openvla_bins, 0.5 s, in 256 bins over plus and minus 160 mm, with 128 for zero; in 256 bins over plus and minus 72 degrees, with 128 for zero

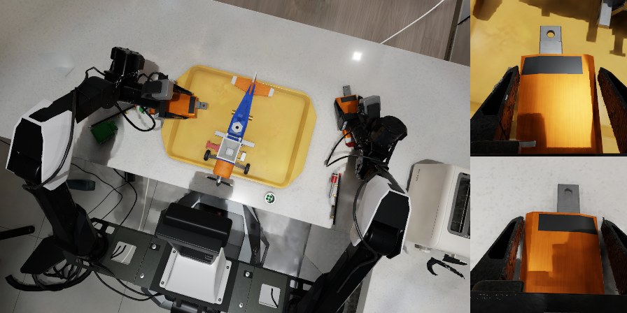R 343 -163 815, -16 -83 54, 98 -19 0, 66. L -134 -141 747, 85 13 52, -9 99 -10, 64. Camera 810, -1 -9 -100

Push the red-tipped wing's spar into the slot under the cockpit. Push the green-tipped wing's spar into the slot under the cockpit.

128 128 128 128 127 128 66 162 161 136 129 129 148 59
